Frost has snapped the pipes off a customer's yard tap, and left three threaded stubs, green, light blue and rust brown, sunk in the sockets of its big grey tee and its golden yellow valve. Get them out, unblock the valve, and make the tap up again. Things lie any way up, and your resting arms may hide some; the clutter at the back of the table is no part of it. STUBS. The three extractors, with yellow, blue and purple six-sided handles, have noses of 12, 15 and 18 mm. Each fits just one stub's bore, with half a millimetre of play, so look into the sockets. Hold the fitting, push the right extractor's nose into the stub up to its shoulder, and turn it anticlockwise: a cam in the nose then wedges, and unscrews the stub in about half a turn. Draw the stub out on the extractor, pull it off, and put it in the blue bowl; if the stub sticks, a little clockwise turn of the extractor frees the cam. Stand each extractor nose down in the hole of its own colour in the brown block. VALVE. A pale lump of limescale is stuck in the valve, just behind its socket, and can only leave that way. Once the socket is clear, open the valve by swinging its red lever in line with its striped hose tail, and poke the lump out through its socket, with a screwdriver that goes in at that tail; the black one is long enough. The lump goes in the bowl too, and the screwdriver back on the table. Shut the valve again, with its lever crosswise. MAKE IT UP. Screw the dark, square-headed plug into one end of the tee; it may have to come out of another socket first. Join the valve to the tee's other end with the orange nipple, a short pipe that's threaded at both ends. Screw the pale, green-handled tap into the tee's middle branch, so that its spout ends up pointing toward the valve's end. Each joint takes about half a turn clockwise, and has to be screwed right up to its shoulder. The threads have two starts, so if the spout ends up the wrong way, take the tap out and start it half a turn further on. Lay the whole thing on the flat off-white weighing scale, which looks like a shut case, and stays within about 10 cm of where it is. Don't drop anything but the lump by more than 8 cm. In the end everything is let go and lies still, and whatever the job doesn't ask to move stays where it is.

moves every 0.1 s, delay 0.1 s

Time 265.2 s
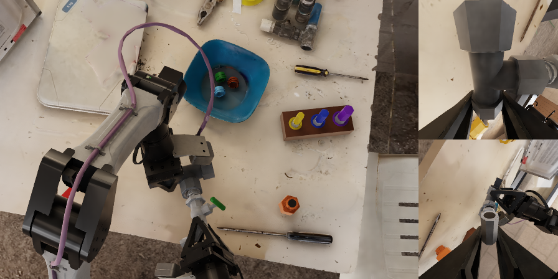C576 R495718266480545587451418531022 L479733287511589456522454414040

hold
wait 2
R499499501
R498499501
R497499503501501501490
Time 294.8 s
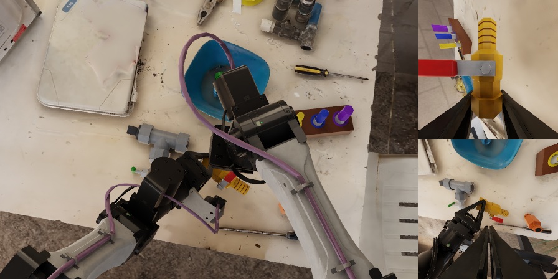C576 R508705293481598503597519489002 L500729297557561556454580461040

L502495502
hold
hold
hold
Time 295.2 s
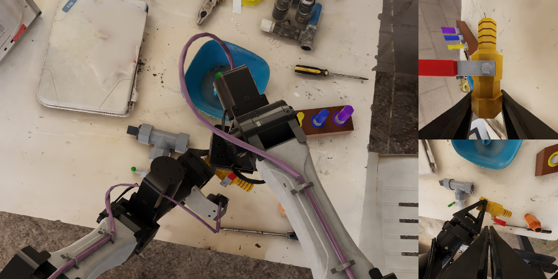C576 R508705293481598503597519489002 L501727298559558557455582463040

hold
R500506499
R499512499500500501500
R497522497499501502500
R497529494498501502500
R498528494499502504500
R499524495501502505500
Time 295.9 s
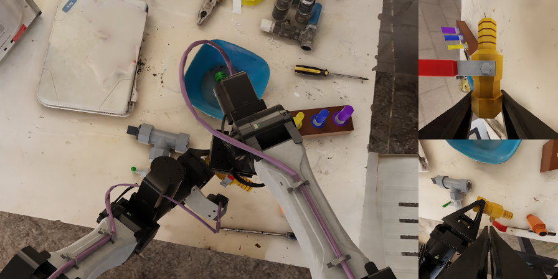C576 R508711292481598500597519488002 L501727298559558557455582463040

R506515494503505508500
R513506494506507510500
R520500491507508511500
R523501489507509510500 L499499501
